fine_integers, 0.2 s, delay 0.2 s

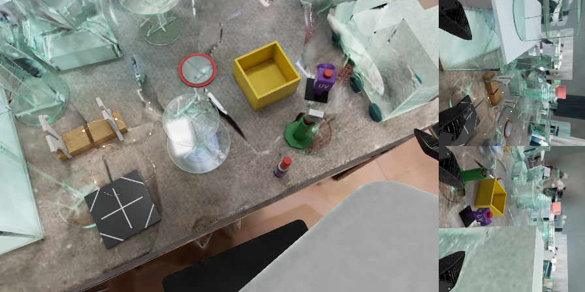R 267 -442 185, 88 38 -28, 40 -92 1, 92. L 273 456 195, 90 -36 -26, -37 -93 -3, 92. Camera 171 56 836, 28 -12 -95, -38 -92 0
26749,-44171,18504,-22874,-4808,-17182,9240,27251,45575,19461,22904,-4702,17652,9240

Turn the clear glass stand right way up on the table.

26749,-44171,18504,-22874,-4808,-17182,9240,27962,42136,18354,22335,-3224,16890,4461
